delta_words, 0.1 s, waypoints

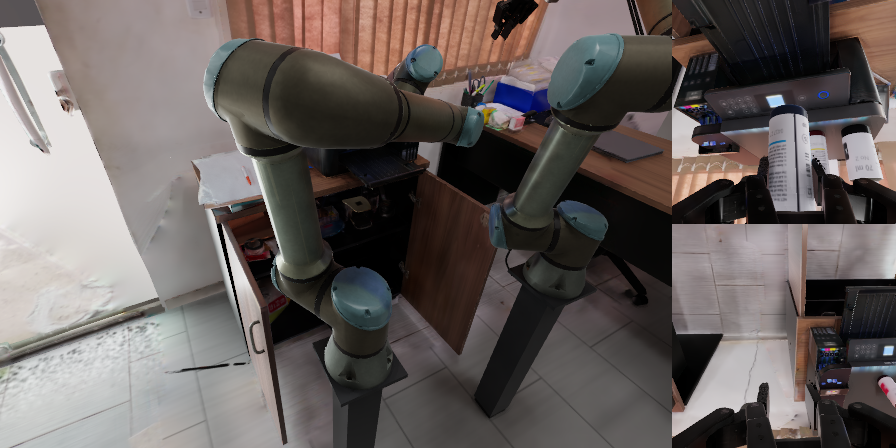R 475 178 1170, -19 91 38, -89 0 -46, 35. L 132 345 1073, -19 53 83, -98 0 -22, 37. Camera 944, 0 59 81, 100 0 0

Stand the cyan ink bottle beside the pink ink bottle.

R right 0 tipaway 0 open 1 L right 30 down 9 away 145 ccw 6 close 37
